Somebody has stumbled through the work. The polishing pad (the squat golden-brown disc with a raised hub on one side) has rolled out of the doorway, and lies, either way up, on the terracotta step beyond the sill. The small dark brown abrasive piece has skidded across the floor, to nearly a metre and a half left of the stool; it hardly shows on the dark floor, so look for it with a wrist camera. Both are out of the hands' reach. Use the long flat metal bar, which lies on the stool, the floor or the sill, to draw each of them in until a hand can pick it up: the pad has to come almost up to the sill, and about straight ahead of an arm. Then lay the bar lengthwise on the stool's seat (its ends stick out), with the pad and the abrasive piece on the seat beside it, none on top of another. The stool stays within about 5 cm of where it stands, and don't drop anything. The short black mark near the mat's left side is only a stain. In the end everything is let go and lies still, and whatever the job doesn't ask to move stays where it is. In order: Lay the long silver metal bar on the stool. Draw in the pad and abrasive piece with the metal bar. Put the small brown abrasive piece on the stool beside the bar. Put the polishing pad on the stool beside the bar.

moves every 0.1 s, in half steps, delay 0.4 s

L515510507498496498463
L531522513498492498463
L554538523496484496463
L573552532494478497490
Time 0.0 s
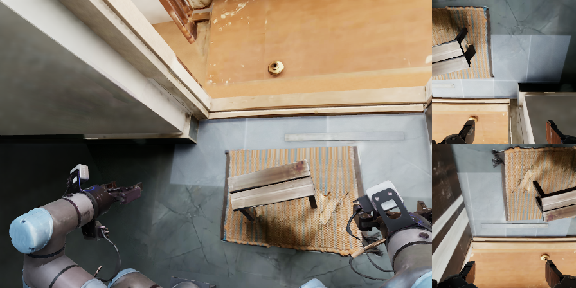C564 R534676268505587549401499511088 L369680286506589545401501511087

L602572543492470495477
L627588553491464493491
L648602562489458491500
L662612568489454491500
L671618572487452491500
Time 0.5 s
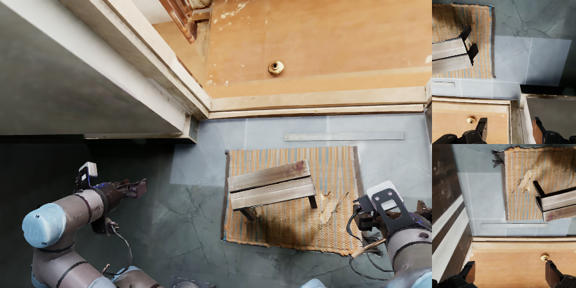C564 R534676268505587549401499511088 L374683288504590544400503505055

L675622571487450491500
L677624573487450489500
L679622573487450489500
L679622573487450489500
L679624573487450489500
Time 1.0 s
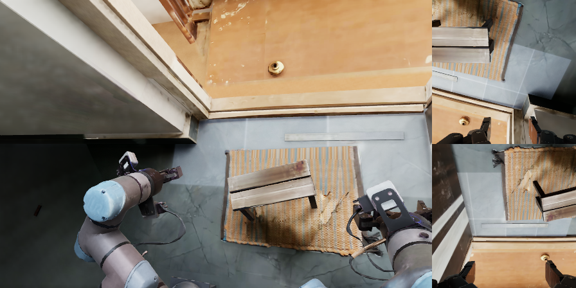C564 R534676268505587549401499511088 L396698298499592539402507483051

L679624573487450489500
L679624573487450489500
L679624573487448489500
L679624573487448489500
L679624575487448489500
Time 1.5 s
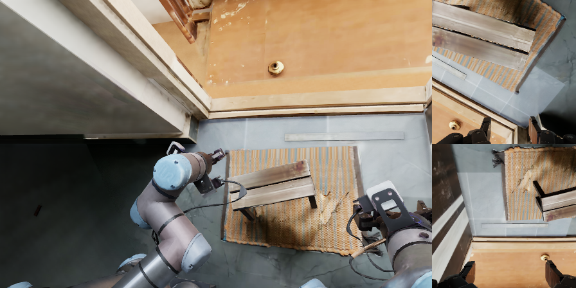C564 R534676268505587549401499511088 L422717309495595532410510457051

L679624575487450489500
L681626575487450489500
L681626573487450489500
L681626573487450489500
L679626573485450489500
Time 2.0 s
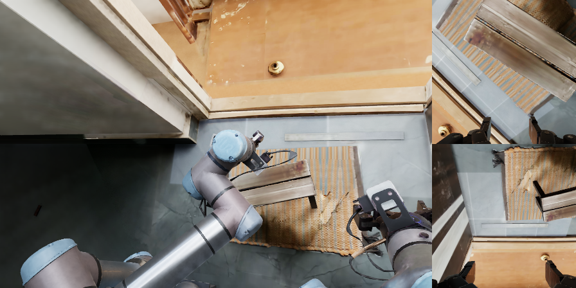C564 R534676268505587549401499511088 L449735320493597523425511434051

L679626573485450489500
L679626573485450489500
L679626573485448491500
L677626571485448491500
L673634570487450491500
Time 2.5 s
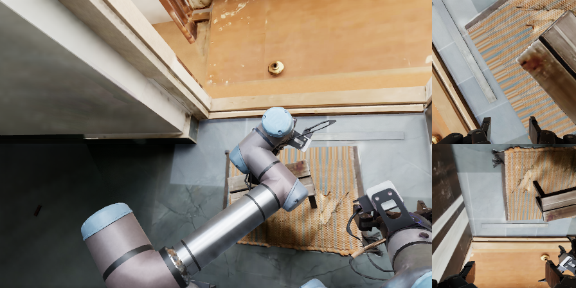C564 R534676268505587549401499511088 L476753332494599515446509417051

L668640568487452491500
L652656561489456491500
L637670555489460491500
L604688539491470493500
L575702528494478495500
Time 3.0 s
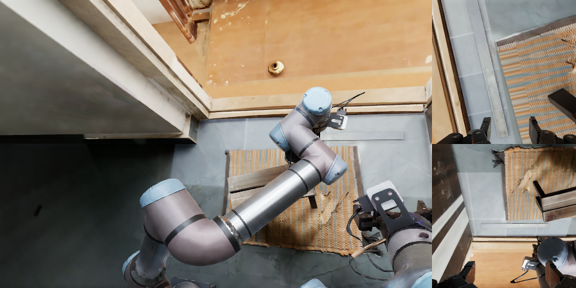C564 R534676268505587549401499511088 L503772343496600506470505405051

L546696516496488498500
L527684508498494498500
L514648503
L508618499
L504578500
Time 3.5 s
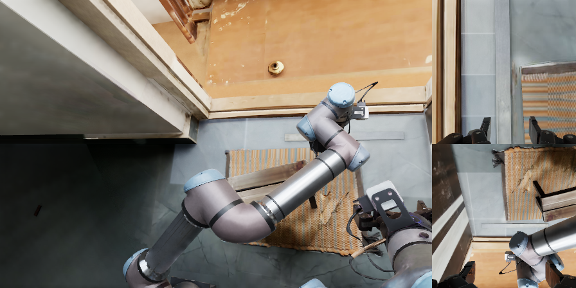C564 R534676268505587549401499511088 L521798351499600501489501401051

L504548500
L502528500
L502514500
L502508498
L502504498
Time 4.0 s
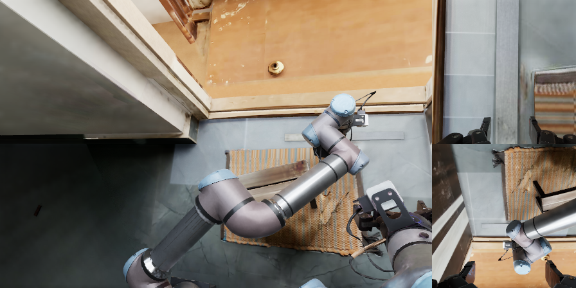C564 R534676268505587549401499511088 L524819352500600500490500400051

L502504498
L502504498
L502504498
L502504498
L500504498
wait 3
L500504500
L502504502
L502506502
L502506504
L500506504
L501506506
L501506506
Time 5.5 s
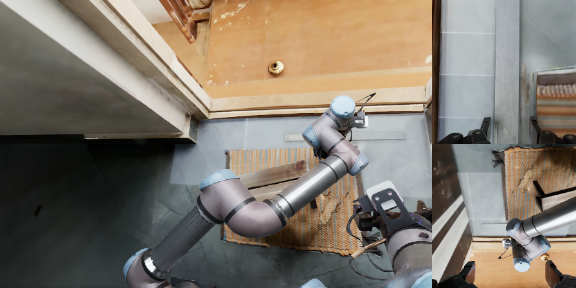C564 R534676268505587549401499511088 L524821352500600500490500400051

L501506506
L499508506
L499508506
L499508506
L499506506
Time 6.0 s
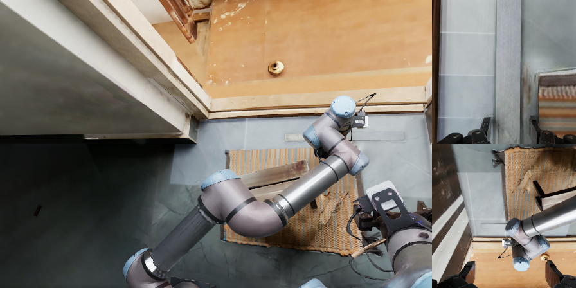C564 R534676268505587549401499511088 L524822352500600500490500400051

L499506506
L498506504
L498506504
L498506502
L498508502
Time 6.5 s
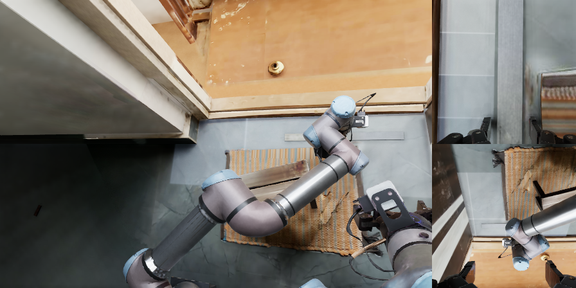C564 R534676268505587549401499511088 L524823353500600500490500400051

L498508502
L498508502
L500508504
L500508504
L500508504
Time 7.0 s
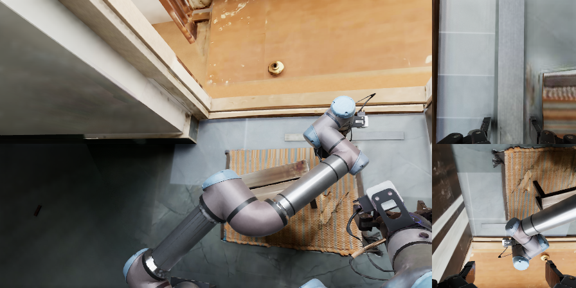C564 R534676268505587549401499511088 L524824353500600500490500400051

L498508502
L498508502
L498508502
L500500500
hold
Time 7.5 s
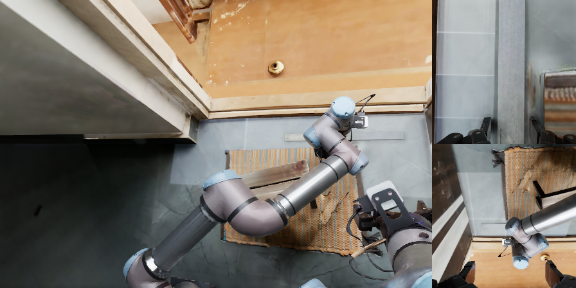C564 R534676268505587549401499511088 L524826353500600500490500400051

L500498500
L498496500
L498494500
L498492500
L500490500
L500492500
L500492502
L502490502500500500460
L500488502500500500460
L502488502500500500460
L502488502
L502490502500500498462
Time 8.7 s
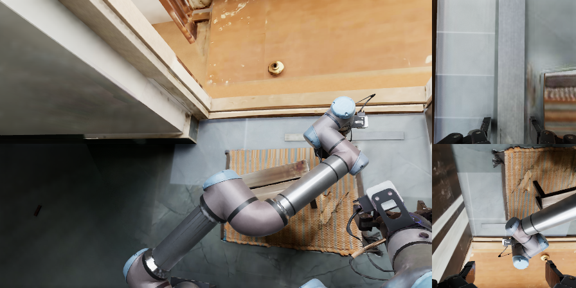C564 R534676268505587549401499511088 L524826353500600500490500400051

L502490502502500498466
L502490502502500498466
L502490504502500498466
L502490504
L502490504
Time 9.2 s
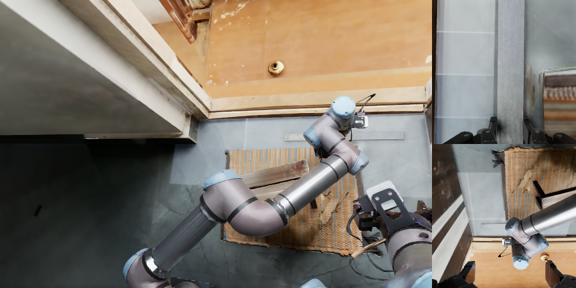C564 R534676268505587549401499511088 L524825353500600500490500400034

L502490504
L502490504
L498478500
L496464496
L485434487
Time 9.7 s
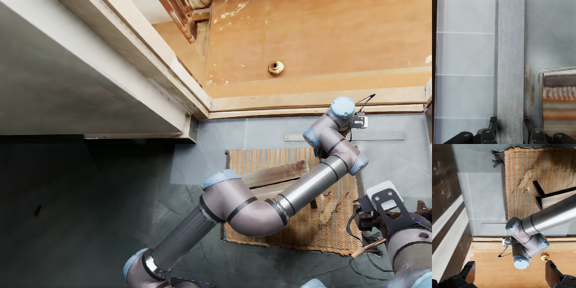C564 R534676268505587549401499511088 L524825352500600500490500400034

L476406478
L465370467
L456340456
L447318448
L443304443
L439296441
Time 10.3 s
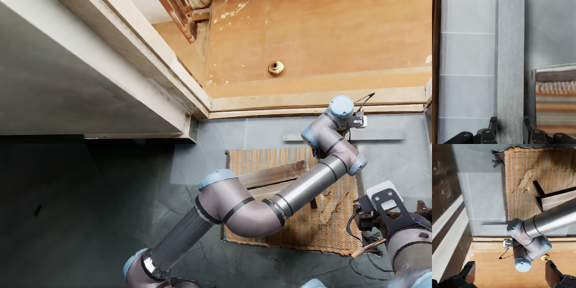C564 R534676268505587549401499511088 L522819351500600500490500400034

L437292439
L428298430500498500490
L419304421
L401326404500494500490
L386346389500490500490
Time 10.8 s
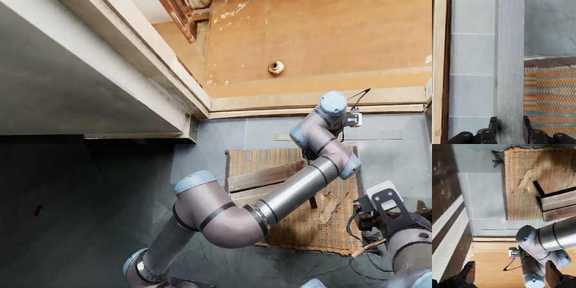C564 R534676268505587549401499511088 L516796344501600500490500400034

L371382375500486500490
L358414362500482500490
L349446354500480500490
L343468349500478500490
L340484347500476500490
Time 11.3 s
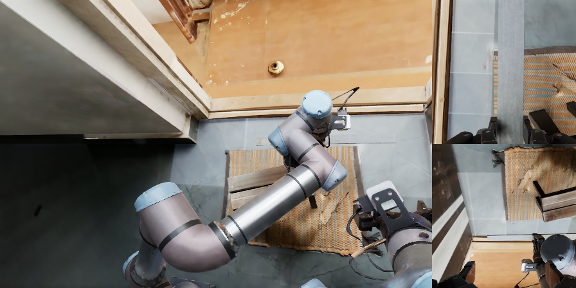C564 R534676268505587549401499511088 L502765331500600500493500400034

L338492345500476500490
L340504347500476500490
L343514349500476500490
L375546378502482500490
L406576408502486500490
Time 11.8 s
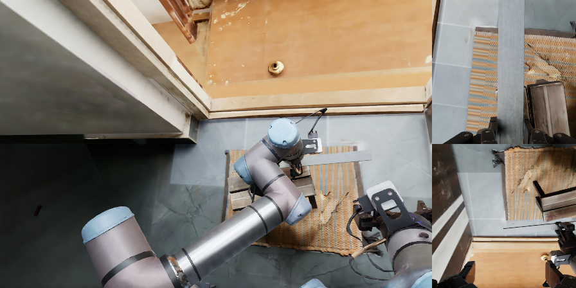C564 R534676268505587549401499511088 L479756309500600500503500400034

L441582443502492500490
L467580469
L483556485
L491538493
L496522498
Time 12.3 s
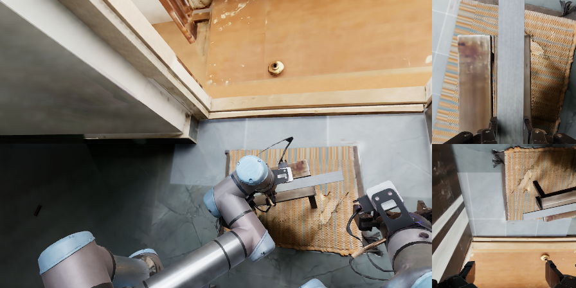C564 R534676268505587549401499511088 L459760290500600500513500401034

L498510500
L500506500
hold
hold
hold
